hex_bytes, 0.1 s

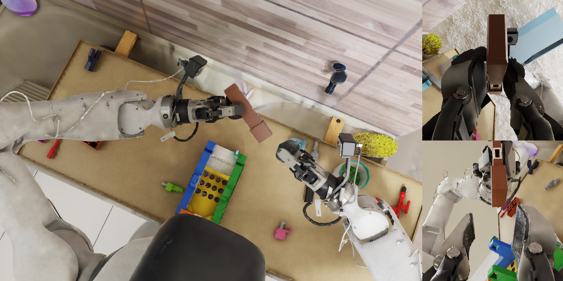R 161 851 160, -77 -15 61, 22 85 48, 37. L 64 827 252, 97 -23 0, -20 -85 -49, 13. Camera 1060, 0 98 21, 100 0 0

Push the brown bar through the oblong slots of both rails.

800800800800800800AFE7FB7F980B80281B7F3FFF
